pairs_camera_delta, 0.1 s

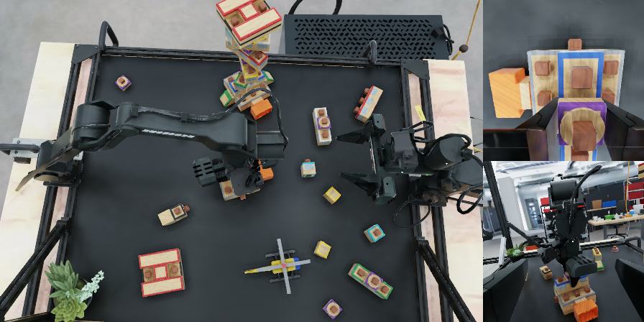R 213 -9 783, -99 -6 -8, 2 -90 43, 80. L -12 29 927, 3 36 93, -96 28 -8, 31. Camera 959, 0 -28 -96

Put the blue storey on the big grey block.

R: position x=+0 y=+0 z=+0 rotation rx=+0.0 ry=+0.0 rz=+0.1 | L: position x=+0 y=+1 z=+3 rotation rx=-0.2 ry=+0.2 rz=-0.1 grip=-31
